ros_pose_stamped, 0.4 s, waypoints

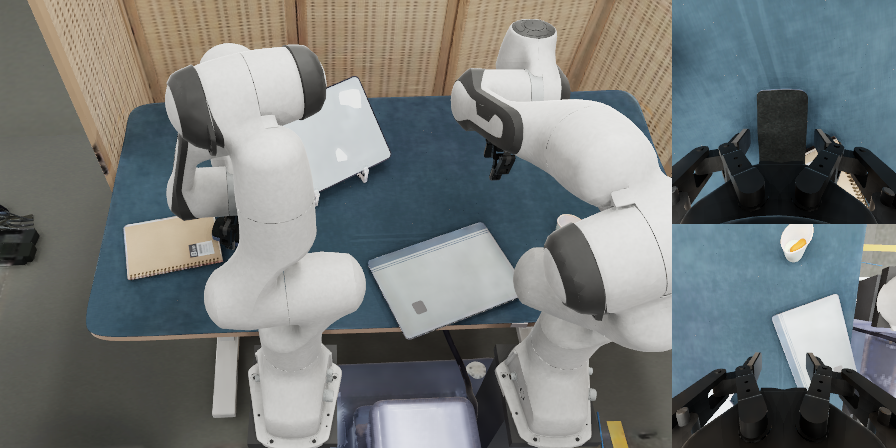R 342 -152 270, 0 0 -100, -100 -4 0, 53. L 348 396 25, -2 9 -100, -97 26 4, 76. Camera -523 176 1251, 59 -1 -81, -1 -100 0
right_pose: {position: {x: 0.3422, y: -0.1516, z: 0.2700}, orientation: {x: -0.721, y: 0.693, z: -0.002, w: 0.001}}
right_gripper: {position: 0.0526}
left_pose: {position: {x: 0.3476, y: 0.3958, z: 0.0249}, orientation: {x: -0.609, y: 0.792, z: 0.040, w: 0.021}}
left_gripper: {position: 0.0765}

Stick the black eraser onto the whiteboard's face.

right_gripper: {position: 0.0523}
left_pose: {position: {x: 0.3480, y: 0.3955, z: 0.0239}, orientation: {x: -0.609, y: 0.792, z: 0.039, w: 0.021}}
left_gripper: {position: 0.0166}
